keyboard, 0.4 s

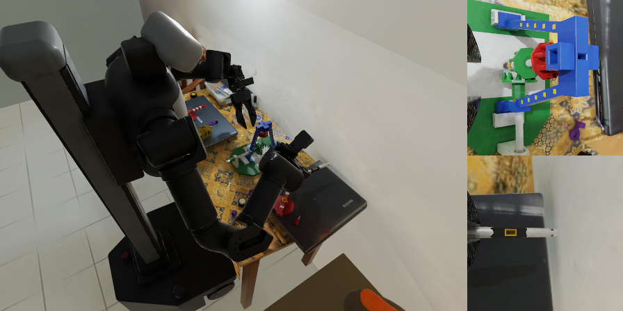R 292 849 677, 62 72 31, 44 0 -90, 12. L 72 831 938, 29 78 -56, -88 0 -47, 33. Camera 959, 0 74 67, 100 0 0

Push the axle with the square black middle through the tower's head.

R> r23 s1 x12 L> d1 r3 w1
